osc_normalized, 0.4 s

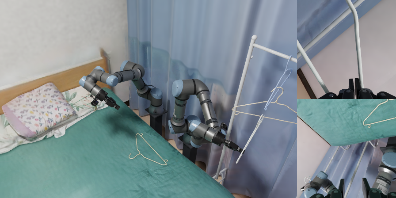R 569 22 478, -46 70 -55, -58 -70 -41, 30. L 238 832 519, -31 95 -11, 56 27 78, 6. Camera 1254 1326 1598, -48 -65 -58, -81 59 0

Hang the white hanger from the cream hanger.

[0.000, 0.000, 0.000, 0.000, 0.000, 0.000, 0.31, -0.257, 0.192, -0.019, 0.105, -0.025, 0.184, 1.00]
